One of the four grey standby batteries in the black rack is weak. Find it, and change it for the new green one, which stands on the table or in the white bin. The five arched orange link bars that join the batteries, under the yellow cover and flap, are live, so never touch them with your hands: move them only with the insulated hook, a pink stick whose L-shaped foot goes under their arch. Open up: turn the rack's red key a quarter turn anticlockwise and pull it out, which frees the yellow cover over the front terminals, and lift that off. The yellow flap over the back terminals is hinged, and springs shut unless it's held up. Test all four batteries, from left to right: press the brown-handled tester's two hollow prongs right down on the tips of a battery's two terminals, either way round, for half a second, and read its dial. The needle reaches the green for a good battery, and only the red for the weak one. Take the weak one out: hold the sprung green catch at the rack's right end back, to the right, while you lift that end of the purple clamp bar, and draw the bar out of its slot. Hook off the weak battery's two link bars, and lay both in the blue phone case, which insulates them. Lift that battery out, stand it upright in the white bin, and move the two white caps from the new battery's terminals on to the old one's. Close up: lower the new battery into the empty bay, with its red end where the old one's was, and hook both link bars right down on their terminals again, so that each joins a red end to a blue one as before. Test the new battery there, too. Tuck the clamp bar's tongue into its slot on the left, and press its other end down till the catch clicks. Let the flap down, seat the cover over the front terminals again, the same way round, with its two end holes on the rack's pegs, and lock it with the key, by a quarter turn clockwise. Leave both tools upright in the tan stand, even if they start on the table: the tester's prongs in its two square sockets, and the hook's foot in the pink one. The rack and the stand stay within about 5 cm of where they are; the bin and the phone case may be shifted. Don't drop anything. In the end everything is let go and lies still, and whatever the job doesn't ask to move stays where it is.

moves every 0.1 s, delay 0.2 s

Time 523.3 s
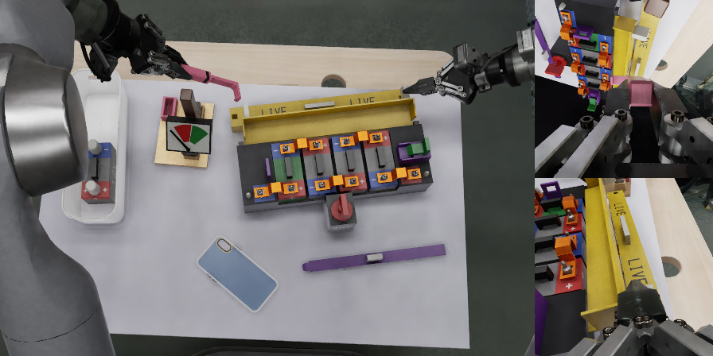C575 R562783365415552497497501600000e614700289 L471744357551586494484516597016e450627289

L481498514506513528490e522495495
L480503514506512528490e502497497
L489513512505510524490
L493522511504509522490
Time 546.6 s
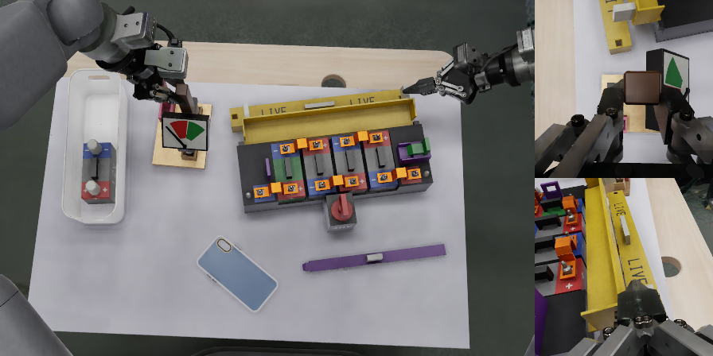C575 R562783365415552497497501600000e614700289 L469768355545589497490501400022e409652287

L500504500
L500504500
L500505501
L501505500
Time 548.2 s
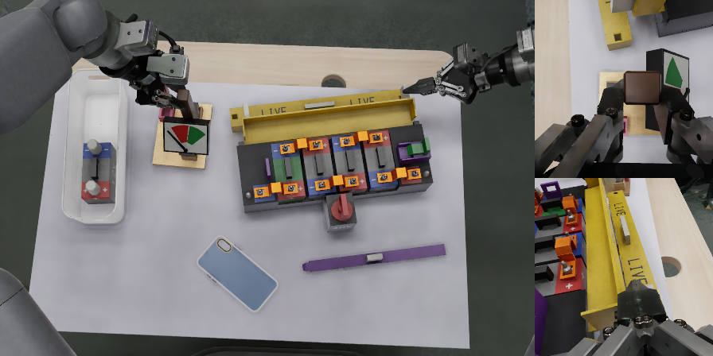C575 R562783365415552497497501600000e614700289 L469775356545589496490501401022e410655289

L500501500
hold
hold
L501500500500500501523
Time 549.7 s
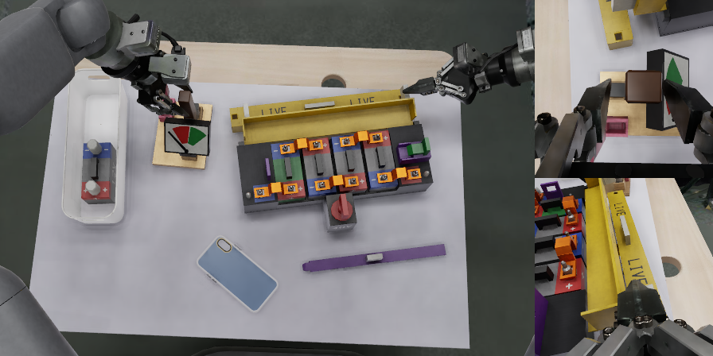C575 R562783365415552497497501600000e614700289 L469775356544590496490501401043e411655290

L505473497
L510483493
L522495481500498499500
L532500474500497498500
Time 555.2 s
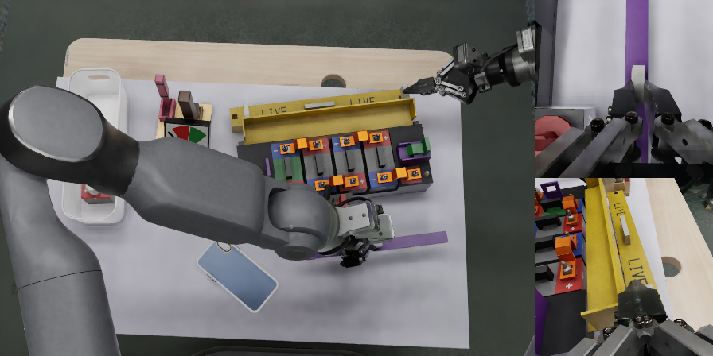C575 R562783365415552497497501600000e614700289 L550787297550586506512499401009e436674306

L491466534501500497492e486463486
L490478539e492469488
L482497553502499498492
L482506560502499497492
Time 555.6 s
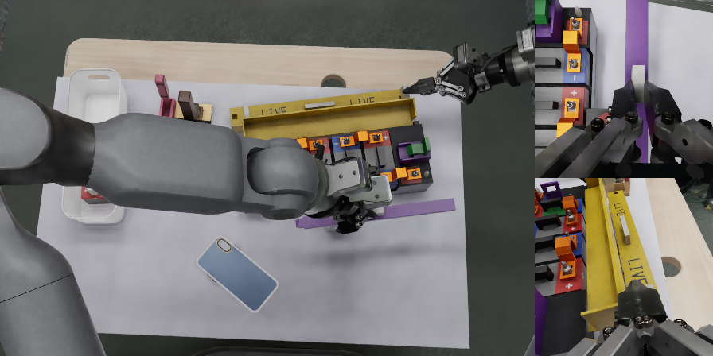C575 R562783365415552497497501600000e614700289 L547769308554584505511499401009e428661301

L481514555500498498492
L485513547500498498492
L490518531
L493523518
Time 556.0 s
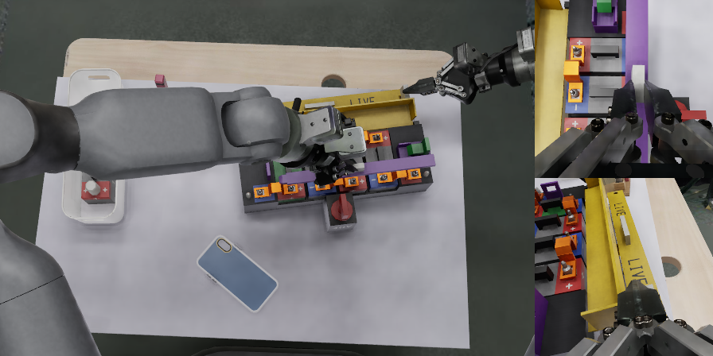C575 R562783365415552497497501600000e614700289 L540772327557582506511500401009e425661300

L497521505
L499515502
L500507502
L499503502
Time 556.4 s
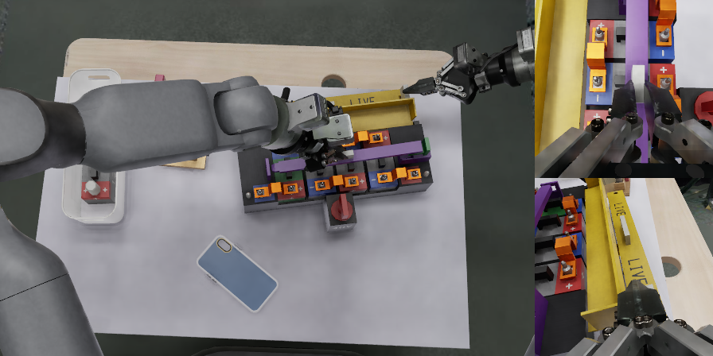C575 R562783365415552497497501600000e614700289 L538780333558581507512500401009e425665301

L499500502
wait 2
L497500502
L494500502
L491501501
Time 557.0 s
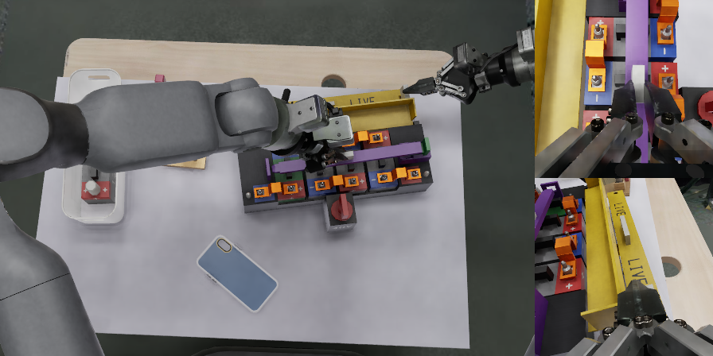C575 R562783365415552497497501600000e614700289 L538780334558581507512500401009e425666301

L490500499
L491500498
L492500498
L496500499
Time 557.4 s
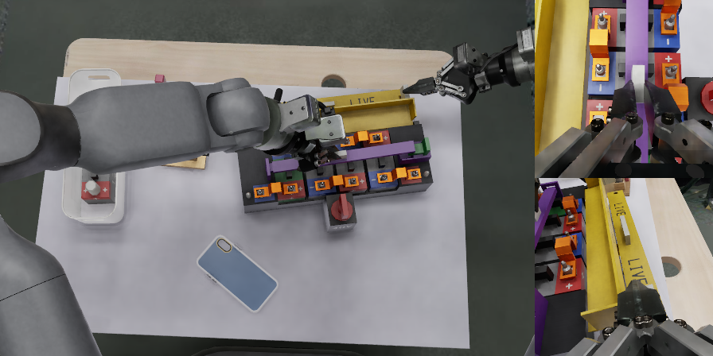C575 R562783365415552497497501600000e614700289 L534781334558581508512501401009e423666300

L497500499
L498503499500500502492
L498505500500500504492
L498508500499500506492
L498509500499500506492
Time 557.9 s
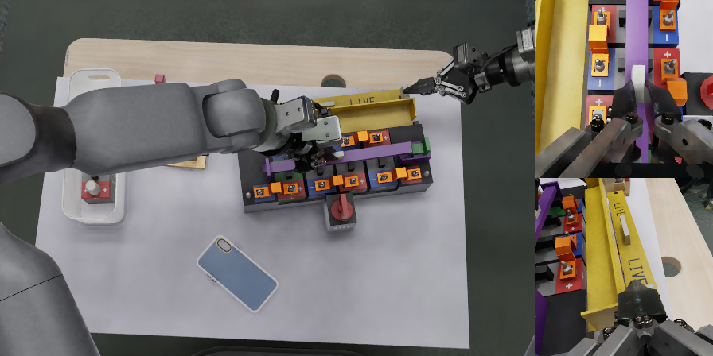C575 R562783365415552497497501600000e614700289 L534781333557582508512501401009e423666300

L498508501500500505492
L497508501500500505492
L497506500499500503492
L497504500
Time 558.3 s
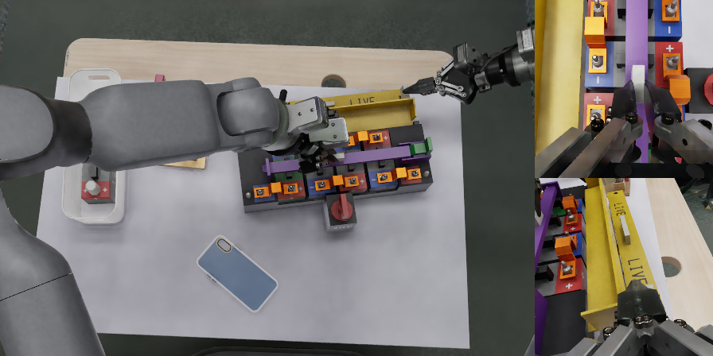C575 R562783365415552497497501600000e614700289 L534783333552585507511501401009e427665302

L497503500
L497503500
L497503500
L497503500
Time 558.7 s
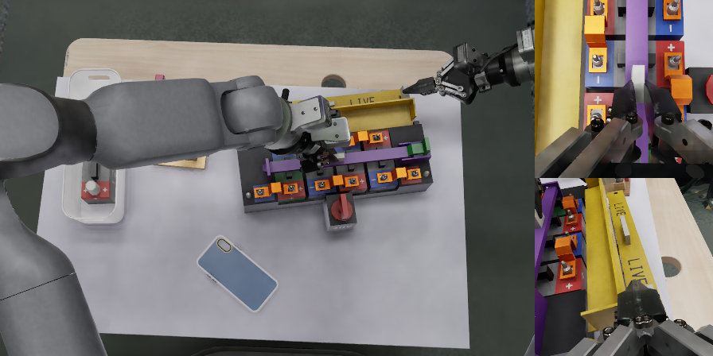C575 R562783365415552497497501600000e614700289 L534784334551586506511501401009e428665302

L497503500
L497503500
L497503500500499501518
L497503500500499501518
L497503499500500501516
L499501498500500500506
L500501498
hold
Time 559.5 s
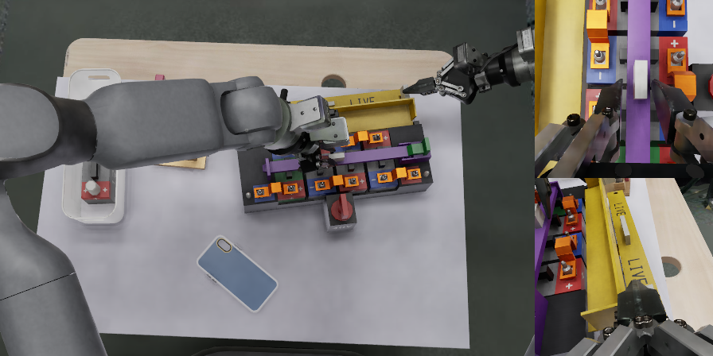C575 R562783365415552497497501600000e614700289 L533784334550586507512501401025e428665302

hold
hold
R501498497500500497500 L500494499
R502495494500499495500 L500487499
R503488484500497489500 L499479505
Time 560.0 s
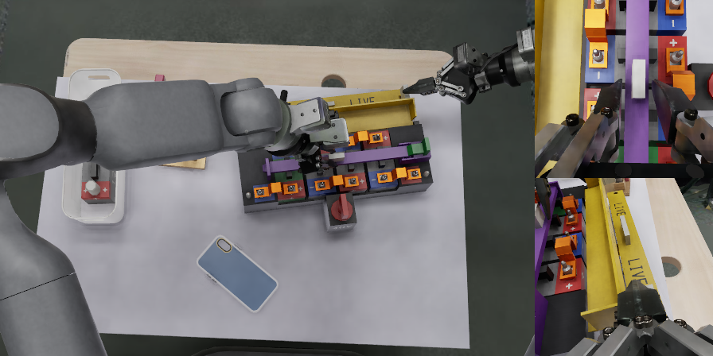C575 R562783365415553497497501600000e614698288 L533785333550586507512501401025e428664302

R505485478501497484500 L500475509500500501500
R503484471501496482500 L497479524500500502500e509482498
R502488467501496481500 L496483538500500502500
R500496465500495481500 L492488552501499504500
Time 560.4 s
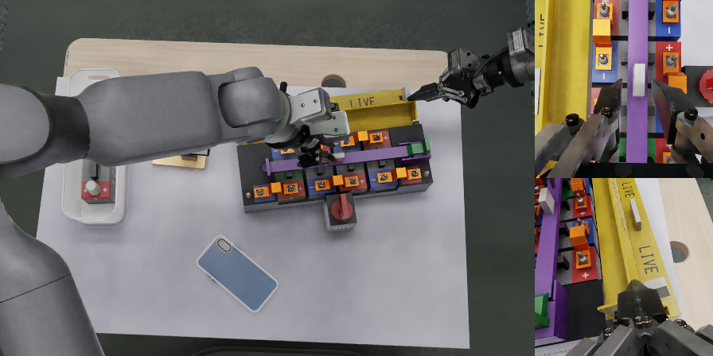C575 R565780358429570496495500600000e622681284 L533777336549587505511500401025e429660301

R500501463500495482500 L491491558501499504500
R500504469501497486514 L494502550501500503500
R500502475501498490506 L494515541
R501495484500498495507 L495529524500499502500
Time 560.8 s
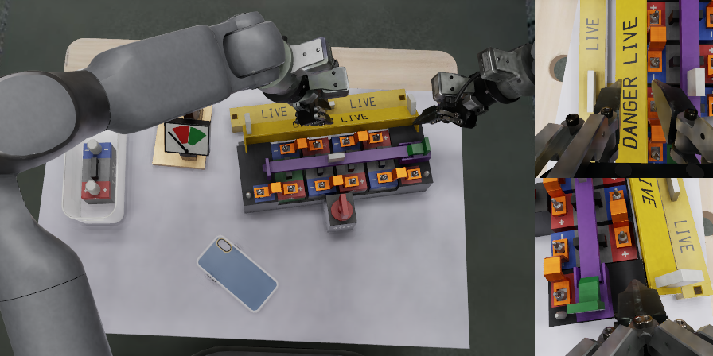C575 R566781347447585495490500600001e626667278 L530774352545589505511500401025e435659303

R500487491 L495534518
R498485494501496499505 L497527510
R495484494502493498500 L497518507e500520504
R485488487503482497507 L499507504e497514502
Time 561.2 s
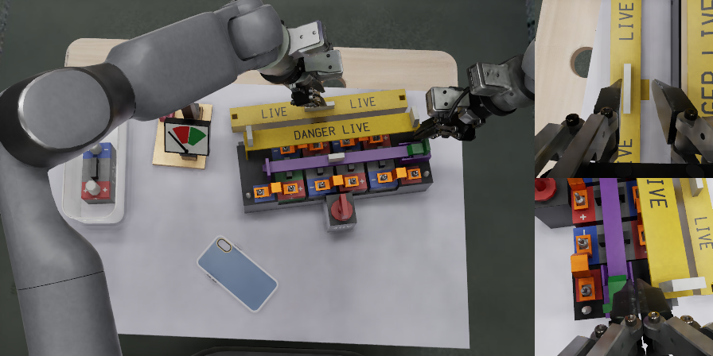C575 R566778341454588494486500599007e627661275 L528785362543590506511501401025e441666306

R478493481505472496505 L501501501
R468495473507461494507 L501499500
R463493468509453493505
R457492465509448492508
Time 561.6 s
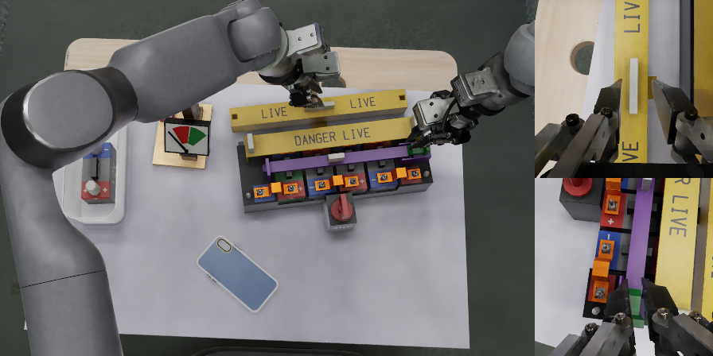C575 R560775334463592485451495587015e622656278 L528787363543590506511501401025e440670307

R456493465509447492505
R458496467509452493508
R462499469508458494505 Le496506500
R470502473505466495500 Le496506500
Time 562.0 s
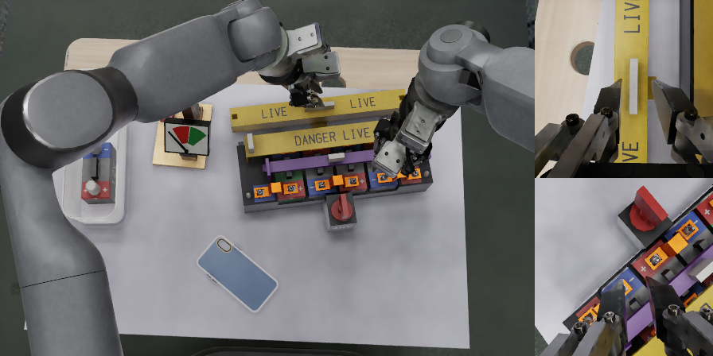C575 R545773321488597481405495532022e611649284 L528787363543590506511501401025e440670307

R475503478504472496500e482501512
R484503486503482498500e491505508
R487503488501489499500
R494501495500495500500
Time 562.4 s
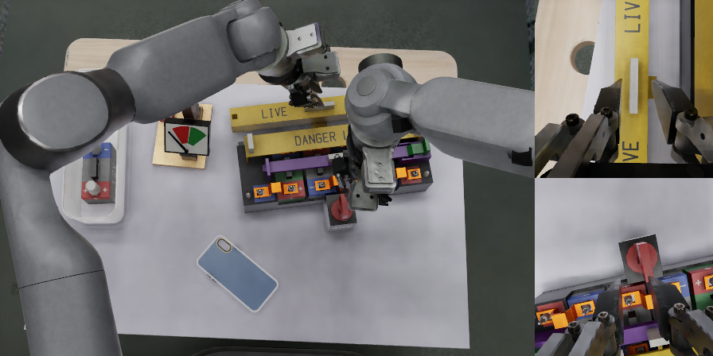C575 R537774314500599486400500495025e603647288 L528787363543590506511501401025e439671307

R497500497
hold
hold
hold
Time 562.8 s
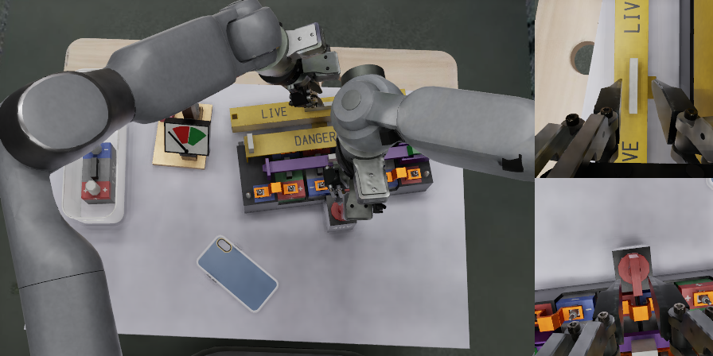C575 R535775311502599486401500488025e601648290 L528787363543590506511501401025e439672307

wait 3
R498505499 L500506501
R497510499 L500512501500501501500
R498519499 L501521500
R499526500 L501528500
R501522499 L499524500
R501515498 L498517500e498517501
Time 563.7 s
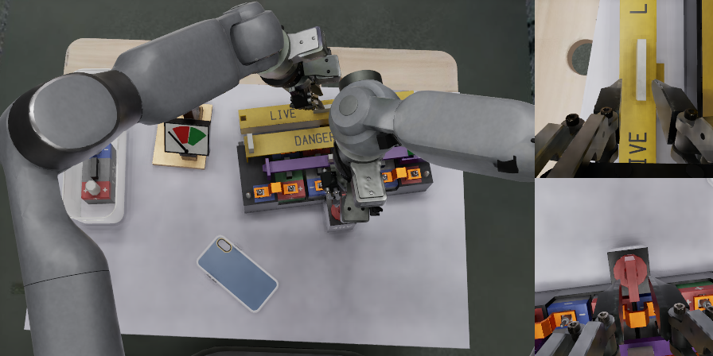C575 R534779311501599486401499488026e601650291 L529792363543590505510501401025e441675308

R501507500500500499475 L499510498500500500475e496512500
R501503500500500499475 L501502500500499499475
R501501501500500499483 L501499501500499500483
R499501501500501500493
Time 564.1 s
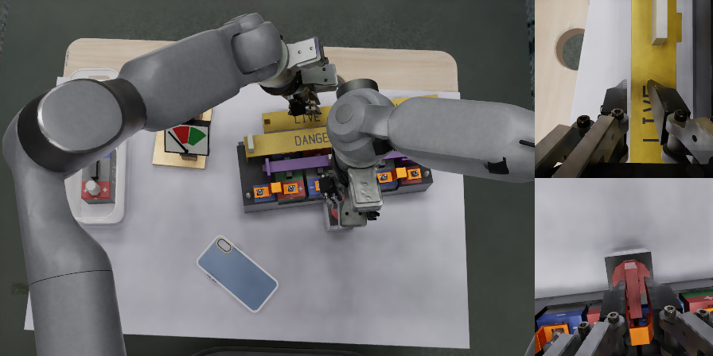C575 R535784311501599486401500488014e600654293 L528799363543590505510501401009e441680308

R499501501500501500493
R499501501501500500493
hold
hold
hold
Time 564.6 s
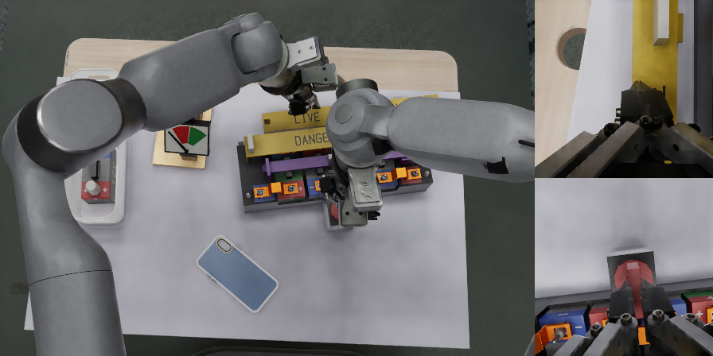C575 R535784311502599486401500488009e599654293 L528799363542590505511500401000e441680308

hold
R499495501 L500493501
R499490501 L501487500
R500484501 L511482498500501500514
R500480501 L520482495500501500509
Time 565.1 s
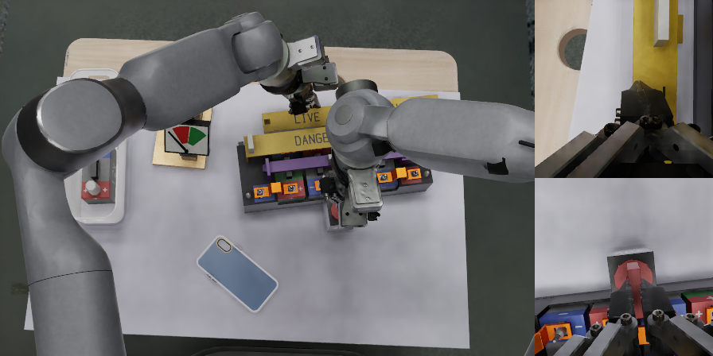C575 R535784311502599486401500488009e599653293 L528797363542590505511501401000e441679308

R500475501 L532486492500501499519
R500471502 L537491492500500499513
R507475503501504501493 L529497494500500500515
R514481502501506503493 L518501496500500500509
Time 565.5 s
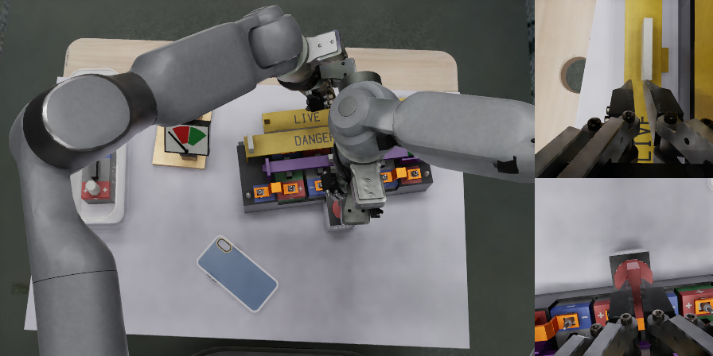C575 R535775310502599486401500488009e603648289 L539791361543590505511501401017e445677309

R530488499502512505493e544502471 L506502499500500500505e502507501
R541492497502516507493 L501502500
R554494495502522509493
R561493494502525511493
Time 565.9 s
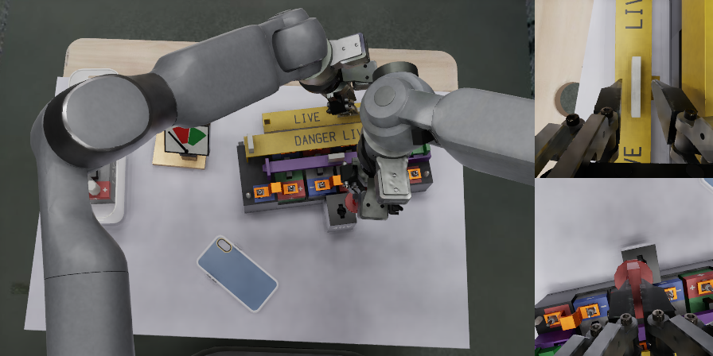C575 R542769311495599488400494499009e613647280 L544790361543590505511501401025e449678309

R559492494502525511493
R553493495502523510493
R542494496502518508493
R535495497502514506493
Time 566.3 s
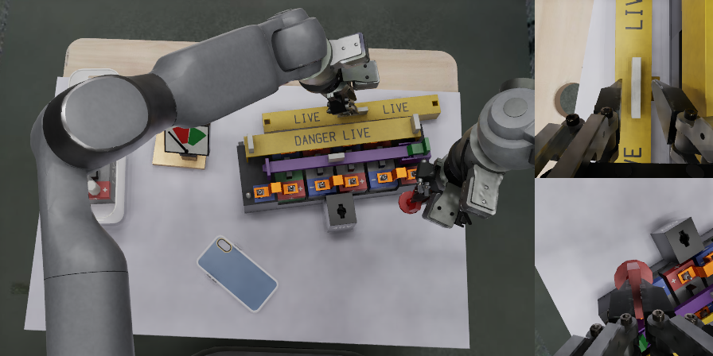C575 R564767310478597494407480531009e638655256 L544791361543590505511501401025e449679309

R522496498501509504493
R514497499501506503493
R507498500500503501493
R504500500
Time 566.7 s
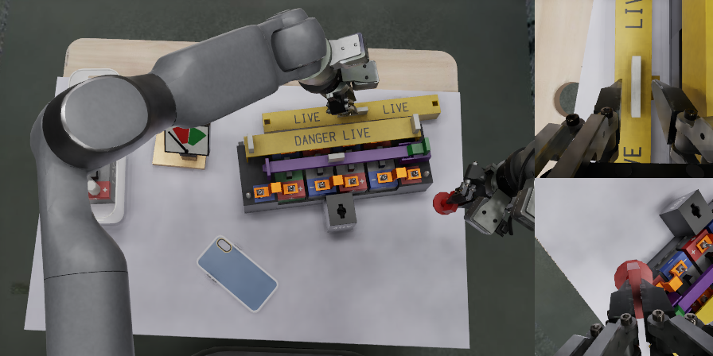C575 R576765309469595501416472546009e648664238 L544791361543590505511501401025e449679309

R501500501
hold
Re501503499
Re501504498
hold
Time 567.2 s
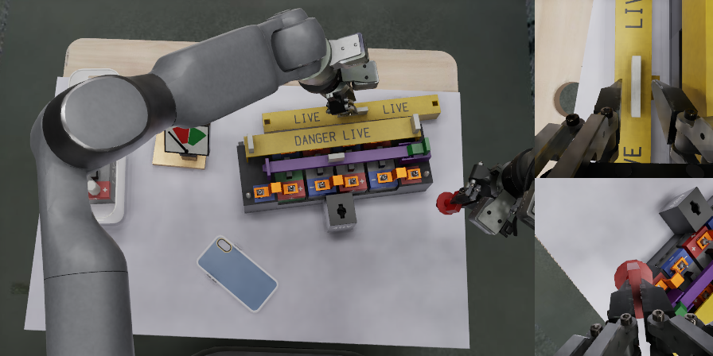C575 R577765309469595501416472547009e649665236 L544791361543590505511501401025e449679309

hold
R502500501
R502500501
hold
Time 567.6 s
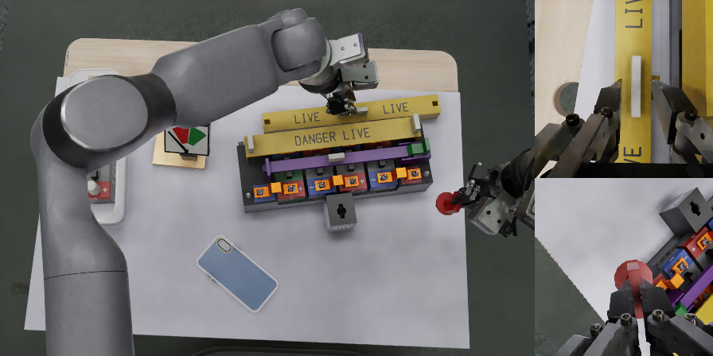C575 R577765309469595501416472547009e649666236 L544791361543590505511501401025e449679309

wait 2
L500503499
L500507499
L500514500
L499519501
L499517500
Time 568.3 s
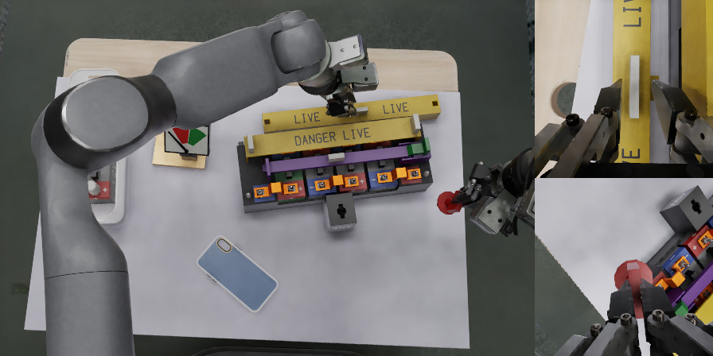C575 R577765309469595501416472547009e649666236 L544793360543590505511501401025e449680309

L500511500
L501504501500500500475
L501502501500500500475
L500501500500500501483
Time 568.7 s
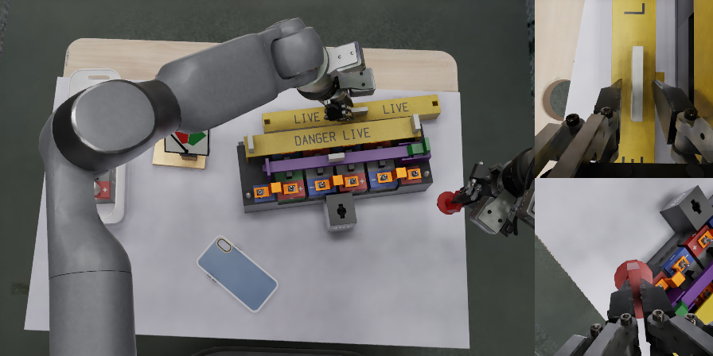C575 R577765309469595501416472547009e649666236 L544798360543590505511500401021e450683309

L500501499501500501493
L500501499500500500493
L500501499500500500493
hold
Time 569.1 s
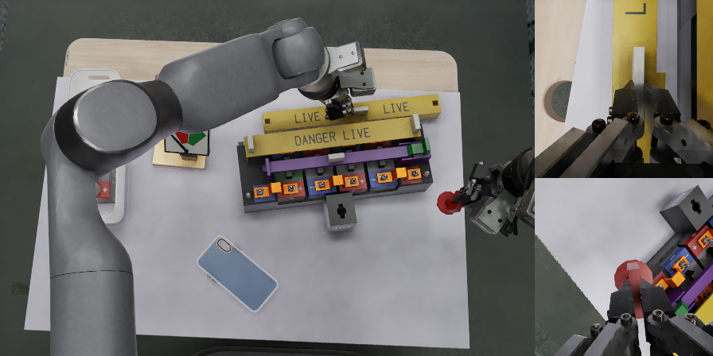C575 R577765309469595501416472547009e649666236 L544798361543590505511501401008e450683309

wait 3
L500494499
L500488500
L500470500
L502455501
L503444502
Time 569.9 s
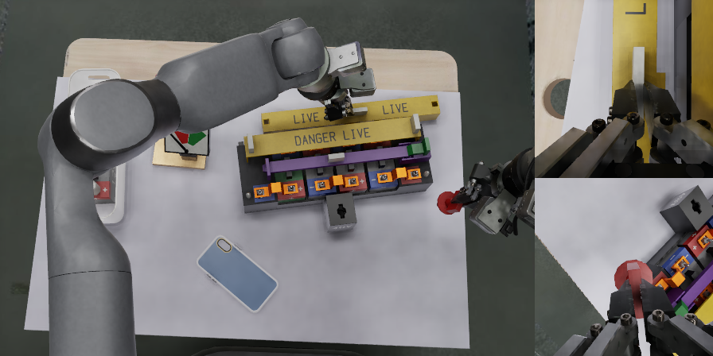C575 R577765309469595501416472547009e649666236 L543794360542591505511500401008e449680309

L503443501
L502451498
L502459496
L498466482
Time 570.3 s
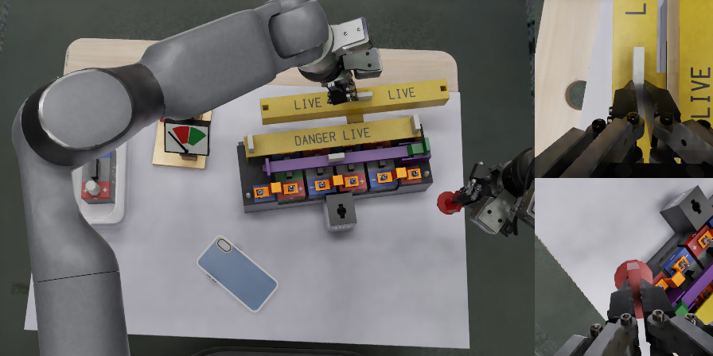C575 R577765309469595501416472547009e649666236 L543774360542590506511501401008e445669307

L495467473
L492473461e481465486
L492479455e483463484
L486495447
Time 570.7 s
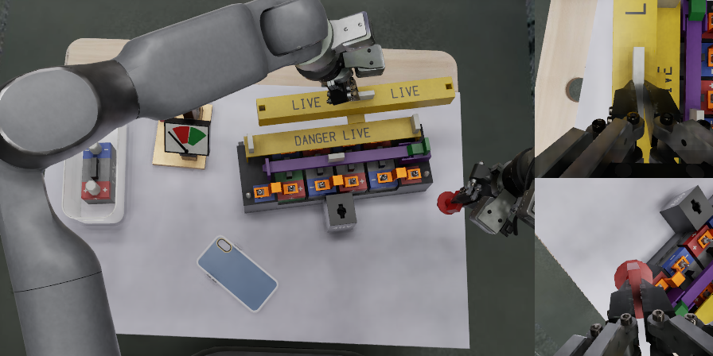C575 R577765309469595501416472547009e649666236 L542764353543590506512500401008e439661305

L484508442
L487515443
L491514451e496483492
L494518470e508482495
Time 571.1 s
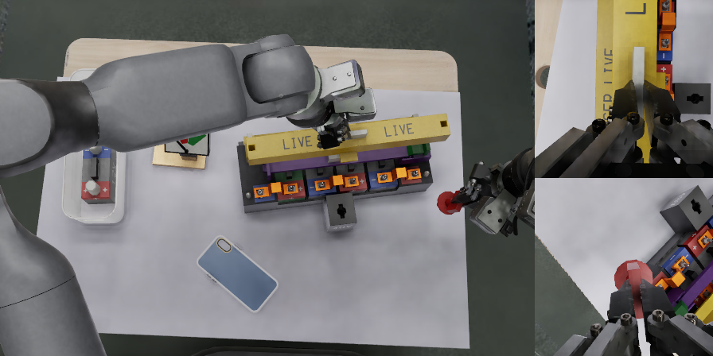C575 R577765309469595501416472547009e649666236 L536764331542590506512501401008e431652299

L494522484
L496519495
L500514497
L501507500e509495501
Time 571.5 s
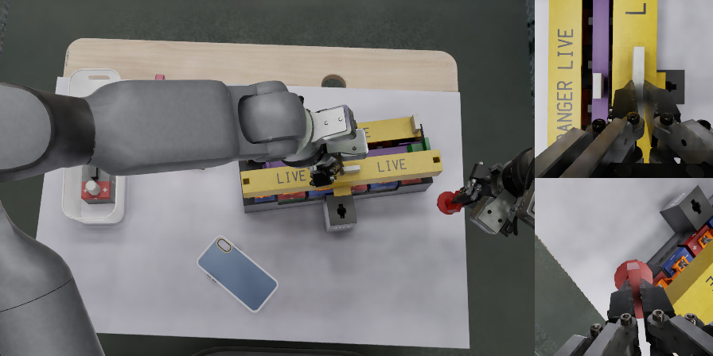C575 R577765309469595501416472547009e649666236 L535770323543590506511501401008e431650298

L501502501e508492499
L499499502
L500498502
L501498501
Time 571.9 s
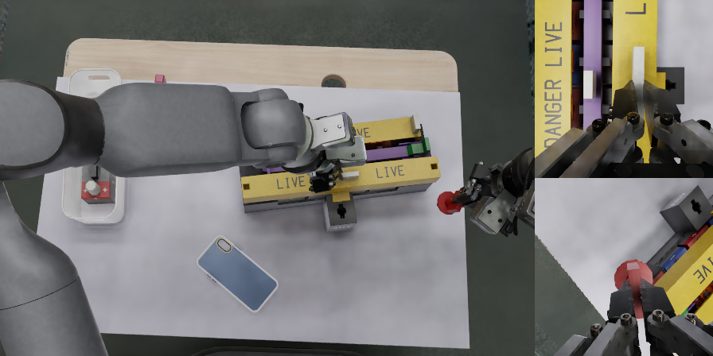C575 R577765309469595501416472547009e649666236 L535774322543590505511501401008e434650299

L501498501
L501498501
L501498501
L501498501
L501498501
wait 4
L500500500500499500493
L500501500
L499503500
L499505499
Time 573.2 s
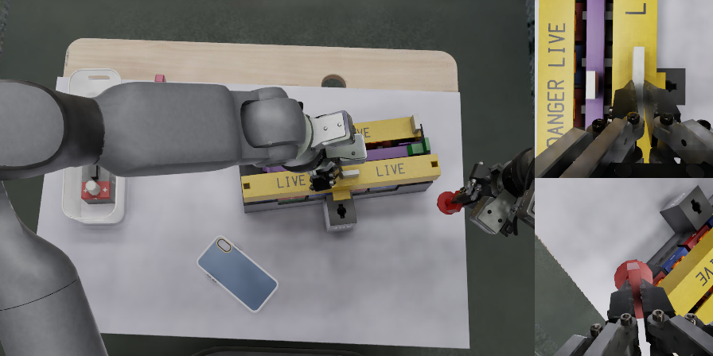C575 R577765309469595501416472547009e649666236 L535773323543590506512501401008e434650299

L499505499e505496500
L499506499e506496500
L498505500
L499504501
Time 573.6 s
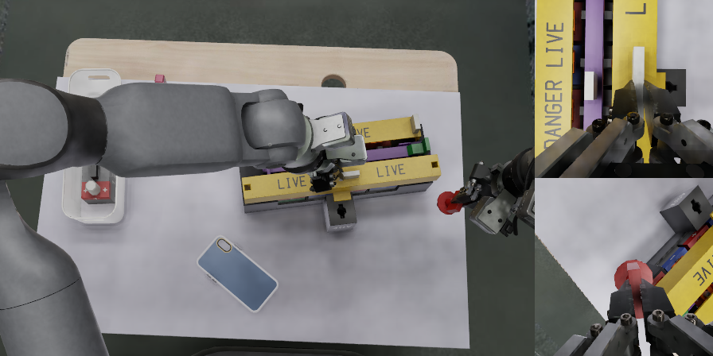C575 R577765309469595501416472547009e649666236 L535774322543590505512500401008e435650299

L500505501
L500507500
L499508500
L499506500
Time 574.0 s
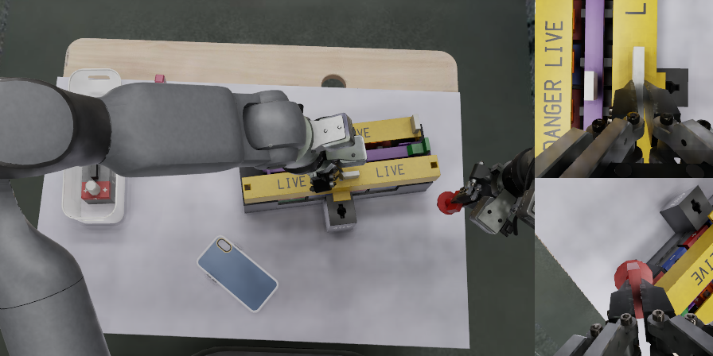C575 R577765309469595501416472547009e649666236 L536776323543590506512501401008e436650300

L499505501
L499506500
L499507500
L499506500
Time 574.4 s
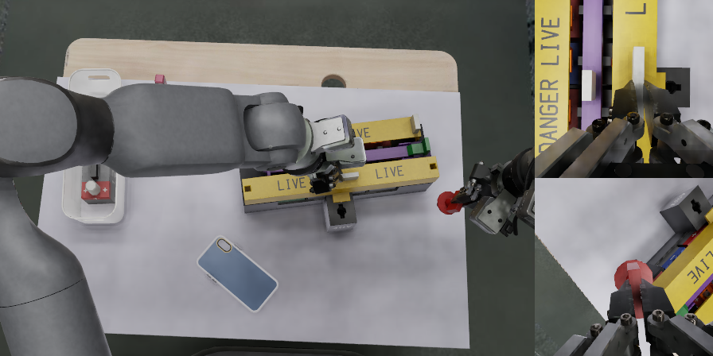C575 R577765309469595501416472547009e649666236 L535777323543590506512501401008e436651300

L499506501
L499507501
L499507500
L499506500
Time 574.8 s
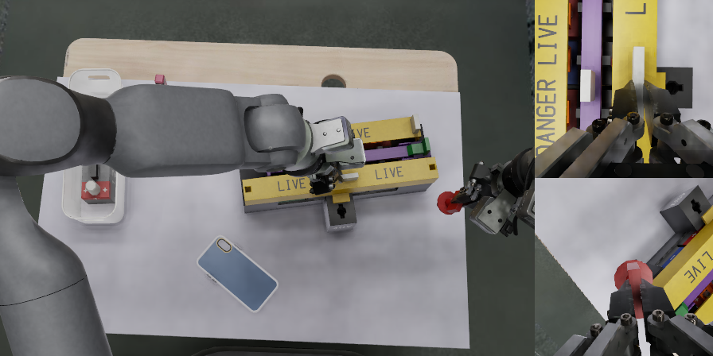C575 R577765309469595501416472547009e649666236 L535779323543590506512501401008e436652301

L500506500
L500507500
L499507500
L499504500
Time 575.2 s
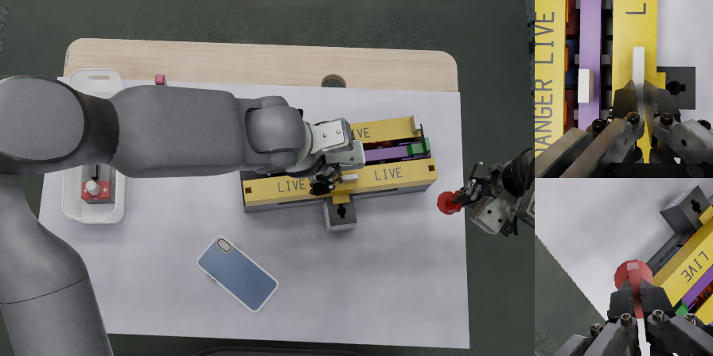C575 R577765309469595501416472547009e649666236 L536781323543590506512501401008e437653301

L499503500e496505501
L499502500e496504501
hold
hold
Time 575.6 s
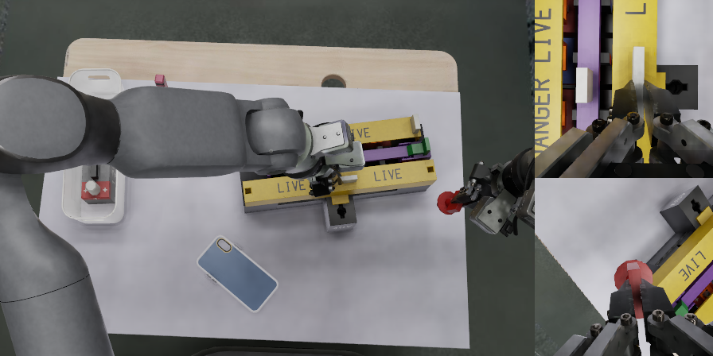C575 R577765309469595501416472547009e649666236 L535782323543590506512501401008e437654302

hold
L500501500500500499519
L500501500500500499519
L499501500500500500517
L499501499500500500506
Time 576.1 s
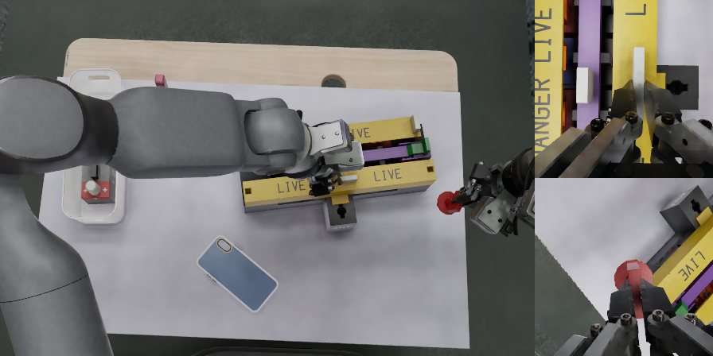C575 R577765309469595501416472547009e649666236 L536782323543590506512501401014e436655302

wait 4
L499496500
L500490500
R495501500500498499493 L498481500
R490501501500496498493 L496476499
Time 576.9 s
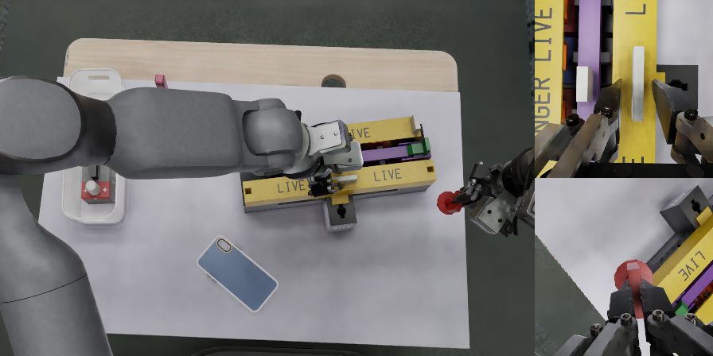C575 R577765309469595501416472547009e648665237 L535781323543590506512501401025e435653301

R476503502499490496493 L485478497
R465505502499485494493 L476482495500501500500
R450507502498479491493 L460482492500502499500
R441509502497475489493 L450479490500503499500
